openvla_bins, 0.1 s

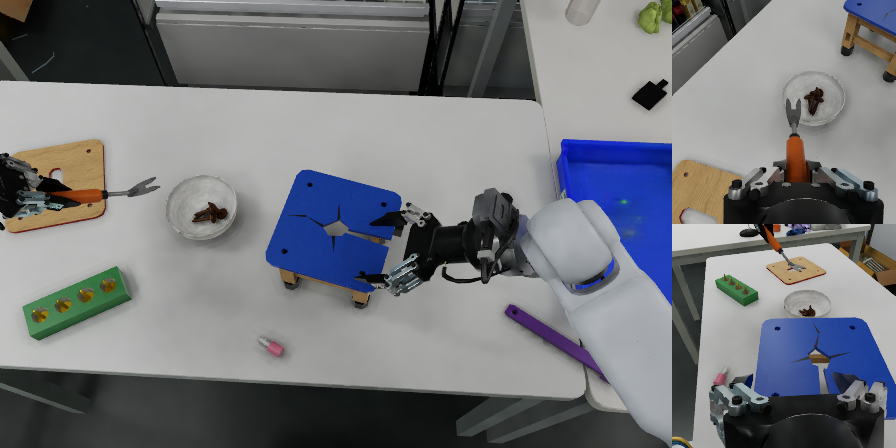R 42 39 799, -77 9 64, 28 -85 45, 89. L -403 -40 836, 45 12 89, 48 80 -35, 21. Camera 896, 0 -45 -89

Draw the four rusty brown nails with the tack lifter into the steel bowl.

124 128 130 127 131 128 255 126 133 135 131 133 123 0
